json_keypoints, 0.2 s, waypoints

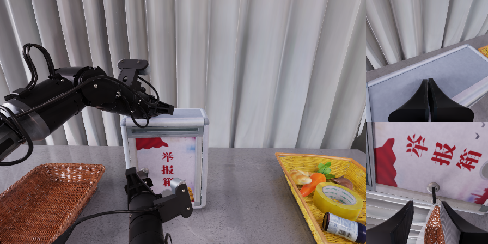R 402 82 152, 97 22 -4, 1 -22 -98, 35. L 494 53 296, 79 -41 -47, -45 -89 1, 0. Camera 20 -5 461, 92 -2 -38, -2 -100 0
{"right": {"points": [285.6, 55.8, 156.7, 402.2, 88.4, 178.6, 402.8, 76.3, 125.3]}, "left": {"points": [400.0, 101.6, 352.3, 489.9, 44.0, 296.6, 498.9, 61.8, 296.3]}}

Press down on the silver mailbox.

{"right": {"points": [304.8, 57.9, 149.2, 422.2, 89.3, 168.4, 421.8, 76.7, 116.1]}, "left": {"points": [399.9, 100.6, 345.9, 490.6, 42.3, 292.3, 499.7, 60.1, 292.1]}}
